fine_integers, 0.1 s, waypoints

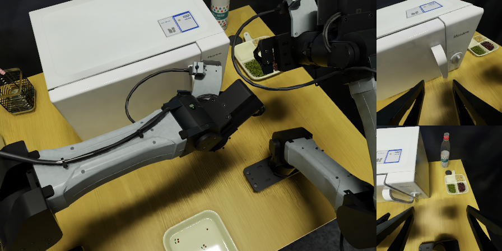R 178 -341 282, 73 -6 -68, -9 -100 0, 98. L 191 -150 202, 81 -23 -54, -36 -92 -15, 52. Camera -133 16 716, 44 -20 -87, -42 -91 0
17754,-34137,28228,28448,-1282,12480,9767,19143,-15027,20239,26455,-6084,14795,5162

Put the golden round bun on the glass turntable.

17747,-34222,28247,28390,-1143,12675,9820,17287,-15817,22718,25813,-5327,13619,5254
